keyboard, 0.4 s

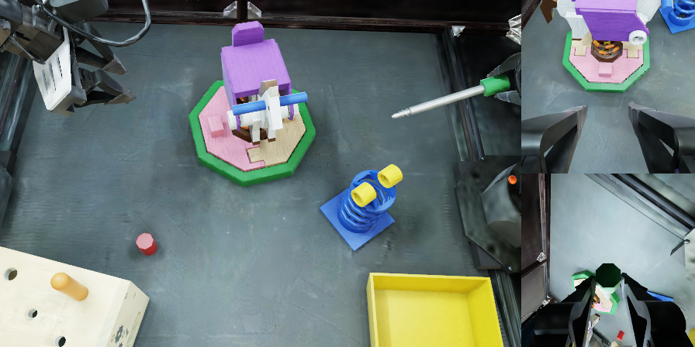R 385 525 414, -46 83 32, 35 50 -79, 26. L -163 485 366, 63 75 20, 31 0 -95, 35. Camera 699, 4 90 44, 100 -5 0

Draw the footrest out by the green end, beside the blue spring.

R> a8 f15 s9 k9 q14 l2 x26 L> d1
